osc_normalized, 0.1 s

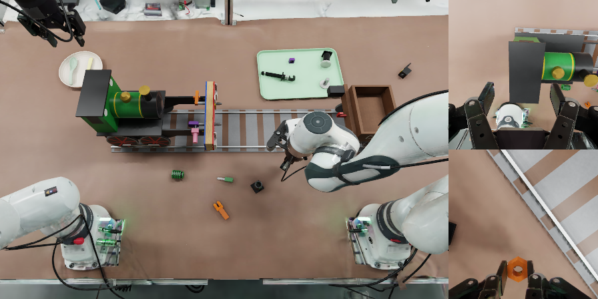R 222 -215 71, 2 1 -100, 81 -58 1, 25. L 445 457 456, -1 1 -100, 3 -100 -1, 70. Camera -92 21 1039, 35 1 -94, 0 -100 -1

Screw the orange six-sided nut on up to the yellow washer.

[0.000, 0.000, 0.000, 0.000, 0.000, 0.000, 1.00, 0.000, 0.000, 0.000, 0.000, 0.000, 0.000, -0.63]
